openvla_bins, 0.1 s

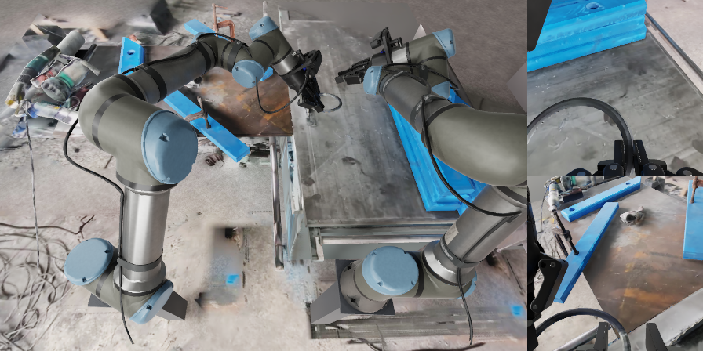R 259 -332 978, -77 6 64, 45 -66 60, 34. L 185 -226 960, 63 58 51, -33 80 -50, 11. Camera 955, 2 -52 -85

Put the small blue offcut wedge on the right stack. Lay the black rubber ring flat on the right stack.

126 131 134 128 128 128 100 128 128 128 128 128 128 0
